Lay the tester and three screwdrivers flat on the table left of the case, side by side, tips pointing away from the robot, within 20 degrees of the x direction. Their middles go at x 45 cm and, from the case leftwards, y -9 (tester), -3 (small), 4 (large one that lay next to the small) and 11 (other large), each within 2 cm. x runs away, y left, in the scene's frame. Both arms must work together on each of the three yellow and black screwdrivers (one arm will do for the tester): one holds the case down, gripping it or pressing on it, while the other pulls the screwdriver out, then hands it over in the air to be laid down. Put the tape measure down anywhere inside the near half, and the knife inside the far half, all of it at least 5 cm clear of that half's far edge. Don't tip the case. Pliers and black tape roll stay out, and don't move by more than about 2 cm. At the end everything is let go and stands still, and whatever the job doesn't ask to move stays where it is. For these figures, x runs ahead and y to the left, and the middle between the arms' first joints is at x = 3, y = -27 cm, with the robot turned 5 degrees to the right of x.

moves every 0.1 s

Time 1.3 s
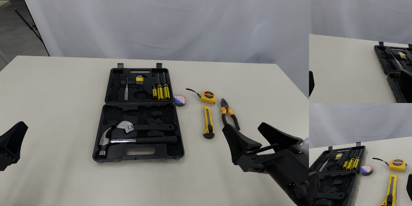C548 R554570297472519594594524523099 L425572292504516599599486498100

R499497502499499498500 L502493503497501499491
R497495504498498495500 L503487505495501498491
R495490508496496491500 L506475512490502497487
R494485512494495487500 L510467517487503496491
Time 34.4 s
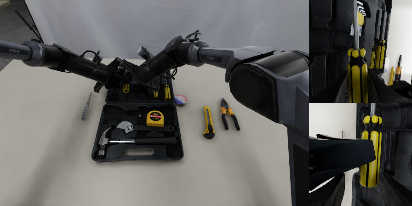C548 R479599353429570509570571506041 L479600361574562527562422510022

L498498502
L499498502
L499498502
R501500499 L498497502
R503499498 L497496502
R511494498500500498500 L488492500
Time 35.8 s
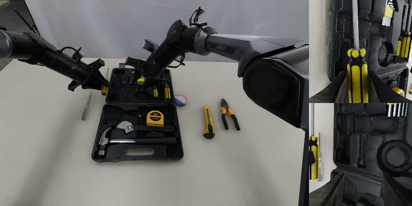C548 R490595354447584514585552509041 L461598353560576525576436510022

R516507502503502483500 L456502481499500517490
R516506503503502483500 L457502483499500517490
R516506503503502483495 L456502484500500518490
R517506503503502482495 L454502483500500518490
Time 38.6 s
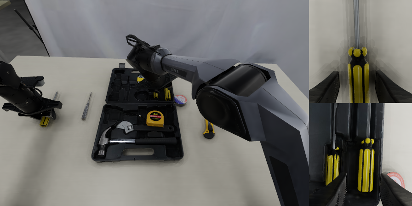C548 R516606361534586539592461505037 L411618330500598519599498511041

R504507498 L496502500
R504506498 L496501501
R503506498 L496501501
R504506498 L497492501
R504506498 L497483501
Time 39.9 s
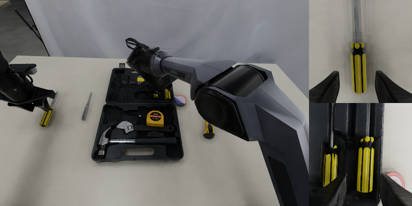C548 R517608361535585539591460505037 L411605330500598518599498510041

L497485501
L497485501
L497485501
L496487501
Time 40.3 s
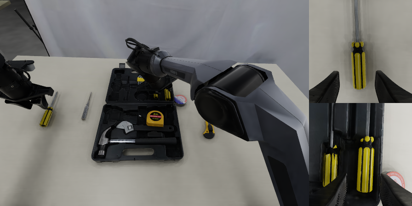C548 R517608361536585539591460505037 L411603330500598518599498510041

L496490501
L496492501
L497493501
L497494501
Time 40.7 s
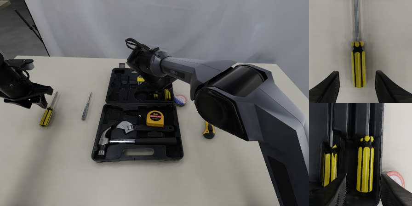C548 R517608361536585538591460505037 L411601330500598518599498510041

L497494502
L496494502
L496494502
L496494501
L497494501
L497494501
L497494501
L496494501
L496494501
L497495501
L498496501
L497496501
L497496501
L498496501
L498496501
L497496501
L497496501
L498496501
L498496501
L497496501
L497496501
R501501499 L505496504501499499493
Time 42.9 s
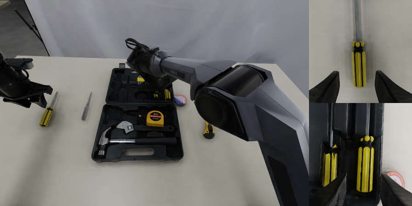C548 R517608361536585538591459505037 L410601330500598518599498510039

R501502499 L513496508502499497493
R502502498500500500492 L525497513502499494488
R502502499501500501492 L537498516502500491492
R501501499 L541500518501500490500
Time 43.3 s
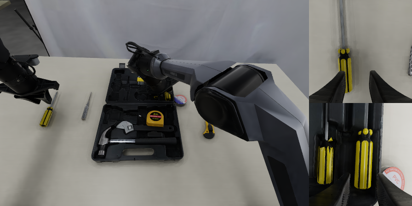C548 R519610359538585536590457504029 L417600334505598521599493510027

R500499501503500502500 L542501518501500489492
R499496503503500502500 L543501518500499489492
R498495503503500503500 L544501518500499488500
R497495503503499502500 L533501513500499491500
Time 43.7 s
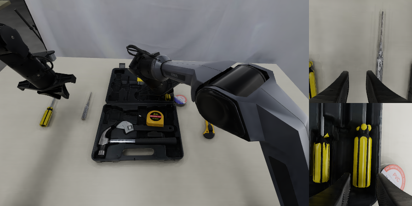C548 R520611358539585536590457503029 L430599340515596522598482510019

R497495504503499502500 L534502512500500491493
R497496504503499502500 L537502514500500491493
R497496504502499503500 L543501518501500489500
R497495503502499502500 L533501515501499491500
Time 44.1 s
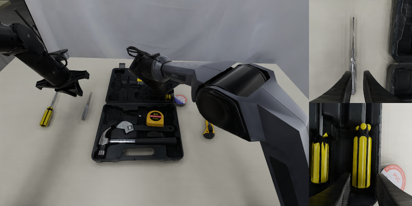C548 R520612358539584537590457503029 L440600343523595522596474509012

R497495503502499502500 L533500515501499491495
R497495503502499502500 L536500518502499491495
R497496504502499502500 L542500521502499490500
R497495504502499502500 L533500516502499492500
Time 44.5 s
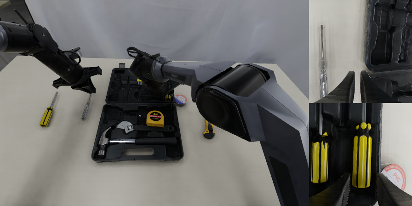C548 R520612358539584537590457503029 L451600348531592523593466509006

R498496504502499503500 L533501516502499491494
R498497504502499503500 L536501518502499491494
R499498504502500502500 L542502521502499490500
R499497504 L531501516502499492500
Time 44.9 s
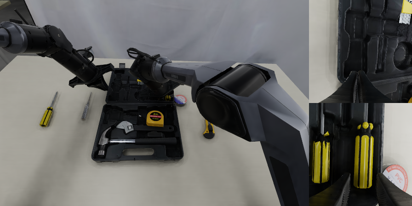C548 R520613358538585537591458504029 L463601353540588524590456509000

R501499504 L530508515502499493500
R501503504 L531514516502499494500
R502503504 L528514515502500495500
R503505505 L522520511501500497500
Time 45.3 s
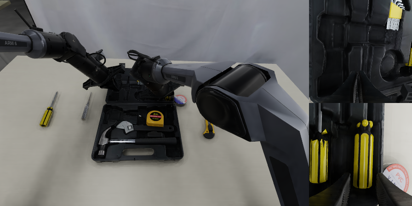C548 R521614358538584537590457503029 L471605357545586525587451510000

R504507505 L516525509
R505508505 L510527505
R505508504 L505527501
R505509503 L500525496
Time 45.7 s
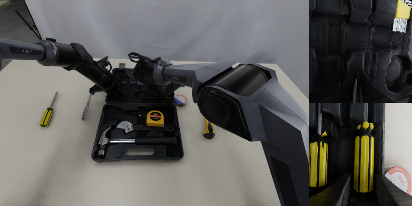C548 R521615359537584540591458503029 L474612358546585526586450509000

R506509502 L497527491
R506508501 L495529488
R506508501 L494531487
R506508501499501501471 L494530487496500502500
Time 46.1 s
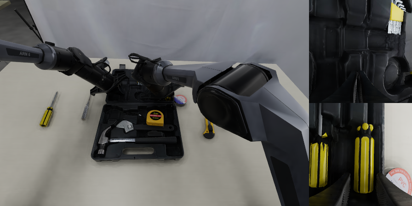C548 R521615359537584540591458503025 L475612359548582531585447507000

R506508501499501501471 L494529486495501502500
R506508501499501501479 L494529486494501503500
R506508500498501501479 L494529487494501503500
R505501501498501501479 L494529486493501503500
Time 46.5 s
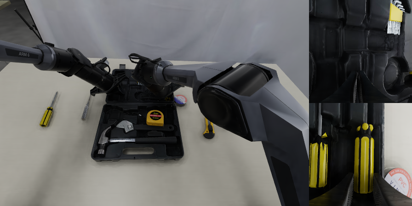C548 R521615359537584540591458503021 L475612359549581532584447507000

R504495503 L494529486493501503500
R502481504500501501490 L494529487493501503500
R500467506501501502490 L494529486493501503500
R500463506 L495529486493501503500
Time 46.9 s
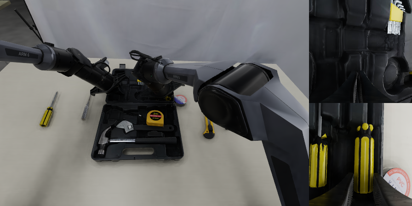C548 R521614359537585539591459504021 L475612359549581532584447506000

R500457506505501503490 L494530486493501503500
R499452506508501504490 L494531487493500503500
R494456506509501507490 L494528487493500503500
R491469504506500509490 L494525488493501503500
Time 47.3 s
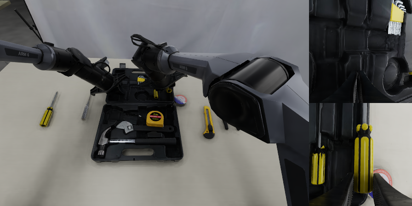C548 R520602360534584542592461502021 L475611359549581532584447506000

R484485500503499513490 L493510491493500503500
R477492498500498518490 L492496493493501503500
R479494499500498516490 L493495494494501503500
R476492500500498518490 L494482498496501501514
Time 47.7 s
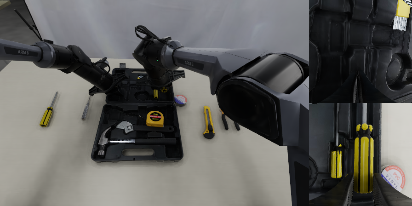C548 R515602358523588541597474502021 L474611357547584527586450509002

R475492500500498520490 L495468504499500499510
R477491501501498518490 L496466506500500498506
R473490500501497521490 L496468505501500493512
R470490499501497523490 L496475503501500488513
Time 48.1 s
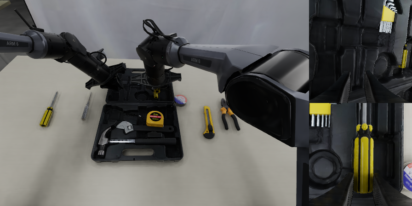C548 R508602356506592539600492503021 L473603358550583526584446510019

R466490499500497526490 L496480502501501481522
R463488499501497528490 L497482501501501477515
R463487499501497528490 L498484500501501475522
R462486500501497528490 L499485498501501474515
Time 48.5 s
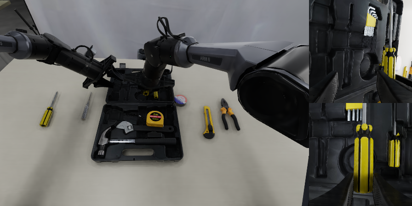C548 R497602353480592535598519505021 L471597359567568528569428509048

R462485501501497528490 L501488498501501475510
R464485501502497528490 L503492499501501477500
R475485503503499521490 L504497499500501485500
R478484505504500519490 L509502499500501490500
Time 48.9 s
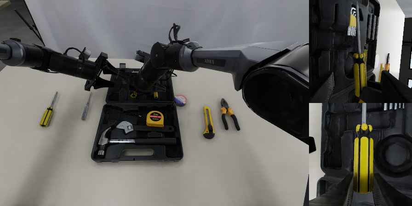C548 R487603350457585531590543506021 L471594359580553529553415509054

R479483506504500518490 L513505499500501493500
R483483507504500515490 L512506499500501495500
R488484508504500511490 L514507498500501496500
R494486509504501508490 L514507498
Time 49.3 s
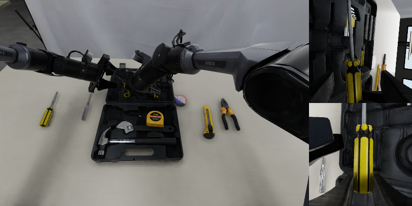C548 R481601349446579529584554507021 L474596360582549530549413508054

R497489509504501506490 L513507499
R498490509504502505490 L512507500
R498490509504502504490 L510507500
R500490509504502503490 L509507501
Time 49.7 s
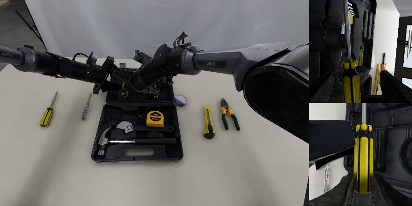C548 R480601349444577529582557507021 L477597359583549529548413508054

R500490509504502503490 L509507501
R501491509503502502490 L507506501
R501491509503502502490 L505504501
R501491509503502502490 L503503501
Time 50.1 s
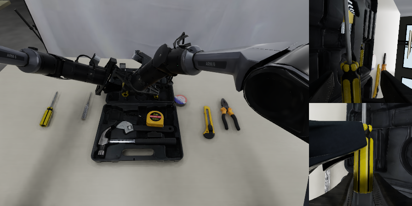C548 R480601349443577529582557507021 L479599359582549529548413508054

R501491509504502502490 L502502501
R501491509504502502490 L502502501
R501491509504502502490 L502502501
R501491509503502502490 L502502501
R501491509503501502490 L502502501
R501491508503501502490 L501502501
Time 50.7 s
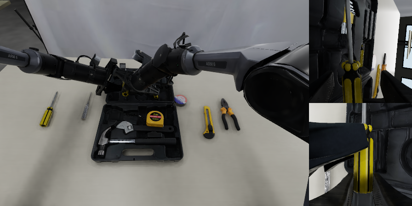C548 R480601350443577530581558507021 L479599360583548529548413508054

R500491507503501502490
R500492506503501501490
R500492506503501501490
R500492507503501502490
R500492506503501501490
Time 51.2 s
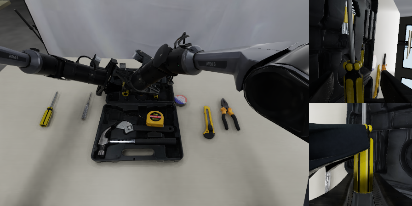C548 R480600350443576530581558507021 L479599360583548529548413508054

R500492506503501501490
R500492506502501501490
R500492506502501501490
R500492506503501501490
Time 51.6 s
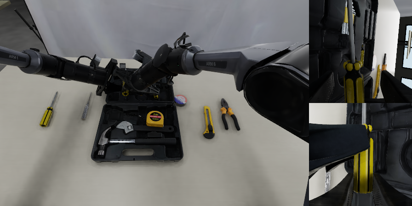C548 R480600350443576530581558507021 L479599360583548529548413508054

R500492506503501502490
R500492506503501502490
R500492506503501501490
R500492506
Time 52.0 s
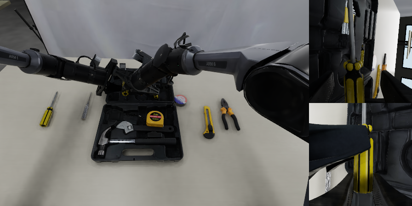C548 R480600350443576530581558507021 L479599360583548529548413508054

R501492506
R500492506
R500492506
R500492506502501501490
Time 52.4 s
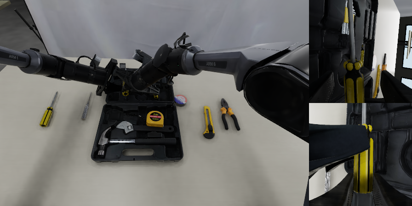C548 R480600350443576530581558507021 L479599360583548529548413508054

R500492506
R500492506502501502490 L502500500
R500492506502501502490 L503501500
R500492506503501501490 L505502500
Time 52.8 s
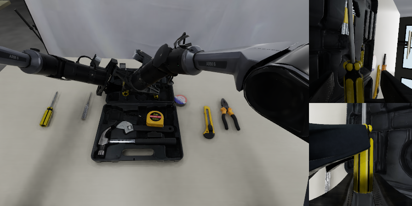C548 R480600350443576530581558507021 L480599360583548529548413508054

R500492506503501501490 L507504500
R500492506 L506503500500500500460
R500492506 L505502500500500500460
R500492506 L503501500500500500460
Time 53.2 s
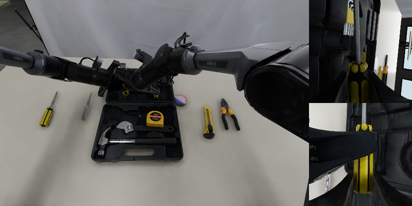C548 R480600351443576531581558507021 L481601360582549530548413509022

R499493505 L503498499500501500478
R499493504 L503498499500501500479
R499494504 L503498499500501500479
R499494503501500501521 L503498498
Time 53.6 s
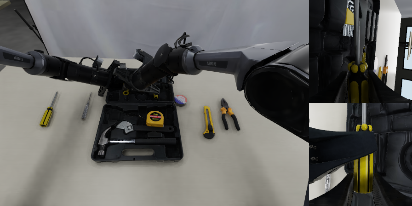C548 R480600351443576531581558507022 L481601360582549530548413509022

R499494503501500501522 L503498498
R499494503501500501517 L503498498
R499495503 L502498499
R499495502 L501499499
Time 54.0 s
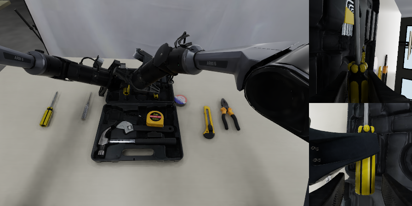C548 R480600351443576532581558507041 L481601360582549530548413508022

R499495502 L501499499
R499495502 L501499498
R499495502 L501499498
R499495502 L501499498
R504491500 L496497498
R509486498 L492494498
R524487500498500498489 L478492495499501503490
R537491500495499495489 L467490491499501506490
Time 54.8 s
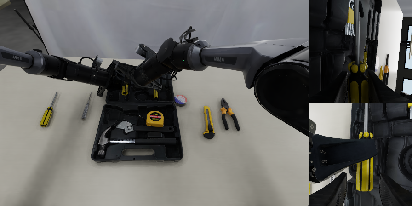C548 R482596352442575533580559507036 L480601360582550529550414509022

R533498499495498495495 L471489492499501505490
R534506503494498494495 L468493489499501508490
R535512506493497493495 L466496486498501511490
R538514509492497492500 L462498483498501513490
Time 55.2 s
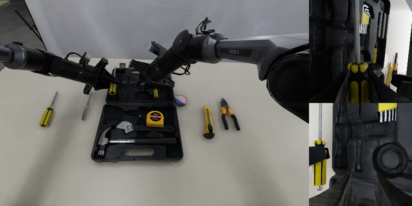C548 R493595353446580528584555505027 L470599358577557529557418509022

R537518510492497492500 L457499483498501515490
R533521509493497493500 L454500484498500516490
R529521507493497494500 L454501484498500517490
R523520505495497495500 L454502484498500517490
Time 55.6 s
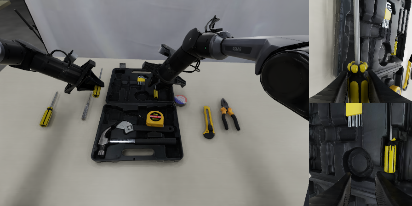C548 R505601358453586521588548503026 L455599353566571526571431509022

R519519504496497496500 L453502484498500517490
R516518503497498497500 L454502485499499517490
R512515502497498498500 L453502484499499517490
R509511501498498498500 L452502484499499518490
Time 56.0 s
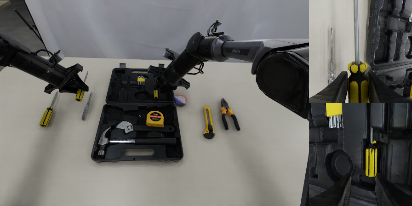C548 R510606359455587518589545503026 L441600348552582524582444510022

R507509500498498498500 L453501486499499518490
R505506500 L452501486498499518490
R504505499 L452501485498499518490
R503504499 L453502485499499517490
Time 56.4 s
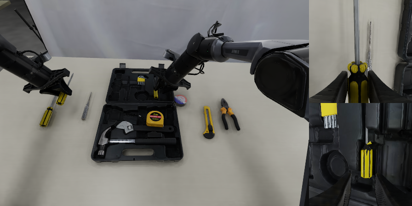C548 R511607359456588518589545503026 L429601344538590522591459510022

R502504499 L453502484499499517490
R502504499 L452501485499499517490
R502504499 L452500486499498518490
R502503498 L451502487500498518490
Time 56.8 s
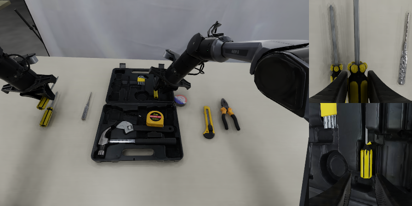C548 R511607359456588518590544503026 L415602339523595520596475509022

R502503498 L451504487500498518490
R502503499 L454504488500499516490
R502503499 L457512489500499513490
R502503499 L460520491501499511490
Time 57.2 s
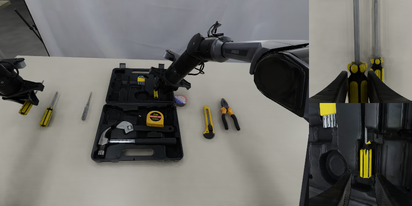C548 R511607359456588517590544503026 L400605335505598518599493510022

R502502499 L468520493501499508490
R501502499 L476525496500500505490
R501502499 L482530497500500503490
R501502499 L488527497
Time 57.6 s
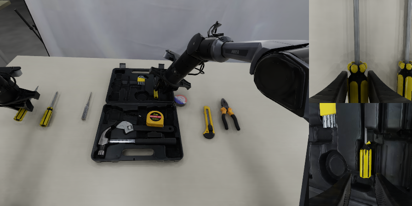C548 R511607359456588517590544503026 L394612334501598519599497511022

R501502499 L492522497
R501502499 L495514498
R501502499 L496510499
L497506499
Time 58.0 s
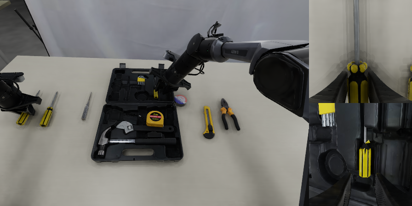C548 R511608359456588516590544503026 L393617334500598519599498510022

L497504498
L497503498500499501520
L497503497500499501520
L497503497500499501516
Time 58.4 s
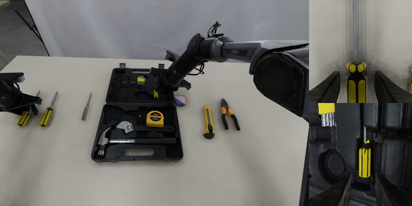C548 R511608359456588516590544504026 L393618334500598519599498510040

L497503497
L497503497
L497503497
L497503497
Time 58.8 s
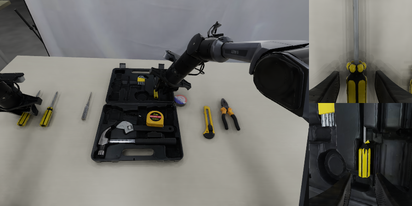C548 R511608359456588516590544504026 L393618334500598519599498510040

L498502497
L498501498
L498491499
L498481499
L498472498
